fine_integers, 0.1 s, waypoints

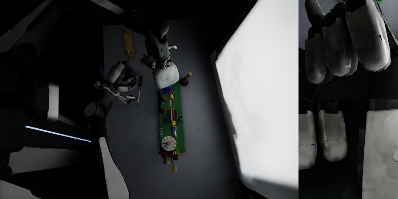R 327 179 157, 40 23 -89, -25 -91 -34, 7, tips 34 88 66, 35 55 71, 22 72 5, 35 72 -11, 51 70 -24. L 408 191 196, -68 18 -71, 37 -75 -55, 89, tips 29 -130 75, 34 -14 79, 19 -71 12, 34 -70 -2, 41 -78 -26. Camera 358 -130 866, 3 29 -96, 99 -11 0
32735,17920,15703,-27566,4569,-5280,673,3393,8758,6635,3482,5466,7113,2191,7216,464,3499,7226,-1072,5050,6969,-2374,40778,19121,19554,-24460,-8036,8942,8897,2853,-13047,7535,3363,-1416,7887,1938,-7058,1191,3431,-7012,-227,4105,-7800,-2628

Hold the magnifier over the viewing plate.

33462,9994,20551,-23805,9808,-3038,0,3394,8760,6635,3482,5460,7115,2190,7215,462,3498,7226,-1073,5049,6968,-2375,40967,19205,19639,-24439,-8053,9059,9400,2902,-12906,7544,3395,-1548,7879,1936,-7058,1189,3430,-7012,-228,4101,-7798,-2632
